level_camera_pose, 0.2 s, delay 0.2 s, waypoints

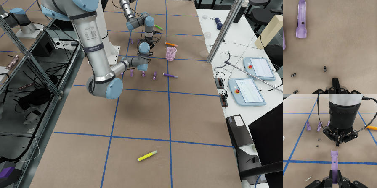R 41 921 1057, 5 77 64, 100 0 -8, 16. L 74 991 1201, 0 100 0, 96 0 -28, 4. Camera 1005, 1 83 56, 100 -1 0
R510730514505577564600500492016 L518748550500600500596500472004

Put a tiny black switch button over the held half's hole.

R510730514505576564600500492000 L516728545500600500596500472000
